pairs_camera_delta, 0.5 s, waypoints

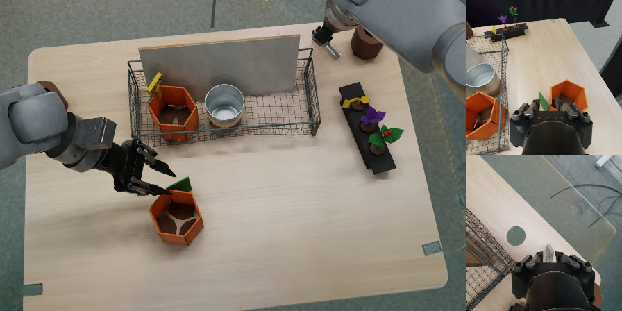R 185 -252 1184, -7 4 100, 64 -77 8, 26. L -114 51 1016, 61 34 72, -13 93 -33, 33. Camera 1077, 0 -33 -94

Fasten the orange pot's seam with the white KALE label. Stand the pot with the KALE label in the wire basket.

R: position x=+1 y=+0 z=+19 rotation rx=+0.1 ry=+0.3 rz=+0.1 grip=-3 | L: position x=+5 y=+4 z=+14 rotation rx=+0.2 ry=+0.0 rz=-0.1 grip=-1
